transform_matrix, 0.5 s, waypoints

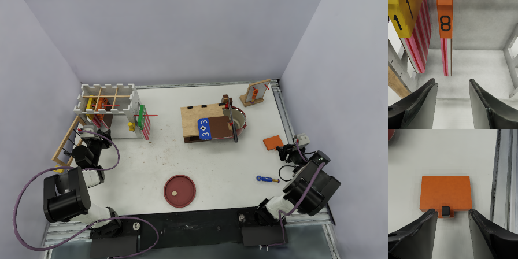R 298 -469 66, 93 18 -32, 20 -98 3, 38. L 401 370 137, 100 -6 -7, -6 -100 4, 38. Camera -99 -21 995, 49 -3 -87, -7 -100 -1
right matrix: 0.311 0.198 0.930 0.298 0.093 -0.980 0.178 -0.469 0.946 0.031 -0.323 0.066; gripper: 0.038
left matrix: 0.068 -0.056 0.996 0.401 0.034 -0.998 -0.058 0.370 0.997 0.038 -0.066 0.137; gripper: 0.038

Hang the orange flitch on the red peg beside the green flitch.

right matrix: 0.306 0.218 0.927 0.298 0.078 -0.976 0.204 -0.460 0.949 0.010 -0.315 0.065
left matrix: 0.005 -0.053 0.999 0.442 0.003 -0.999 -0.053 0.378 1.000 0.003 -0.005 0.153; gripper: 0.039
